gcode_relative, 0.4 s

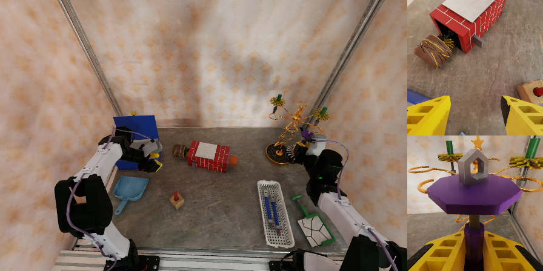R 405 -364 261, 99 -7 -15, -7 -100 -1, 16. L 373 256 170, 31 -63 -71, -90 -44 0, 54. Camera -86 24 823, 69 3 -72, 4 -100 -1

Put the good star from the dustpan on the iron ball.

T1 G91 G1 X0.3 Y0.2 Z-0.1 A0.0 B0.0 C0.0 S0.0
T2 G91 G1 X0.0 Y0.0 Z0.0 A0.0 B0.0 C0.0 S53.5
